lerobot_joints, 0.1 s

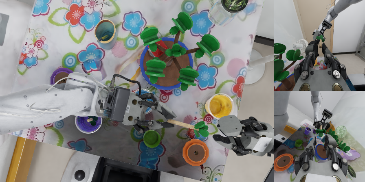R joints -9 -18 -26 -100 -80 -10 -68, 272 -136 262, -9 99 6, 83 4 56, 27. L joints 48 -49 -9 -91 67 -25 55, 272 -26 259, -3 -94 33, -100 0 -8, 8. Camera 281 65 849, 6 0 -100, 24 -97 2
{"right_j1.pos": -9.5, "right_j2.pos": -18.1, "right_j3.pos": -25.9, "right_j4.pos": -100.1, "right_j5.pos": -80.4, "right_j6.pos": -10.0, "right_j7.pos": -67.7, "right_grip.pos": 23, "left_j1.pos": 48.1, "left_j2.pos": -48.9, "left_j3.pos": -8.9, "left_j4.pos": -90.6, "left_j5.pos": 67.2, "left_j6.pos": -25.2, "left_j7.pos": 54.8, "left_grip.pos": 7}

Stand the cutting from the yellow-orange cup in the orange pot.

{"right_j1.pos": -9.8, "right_j2.pos": -18.4, "right_j3.pos": -25.9, "right_j4.pos": -100.7, "right_j5.pos": -79.8, "right_j6.pos": -9.4, "right_j7.pos": -66.8, "right_grip.pos": 22, "left_j1.pos": 48.2, "left_j2.pos": -49.0, "left_j3.pos": -8.8, "left_j4.pos": -90.6, "left_j5.pos": 67.0, "left_j6.pos": -25.3, "left_j7.pos": 54.9, "left_grip.pos": 2}
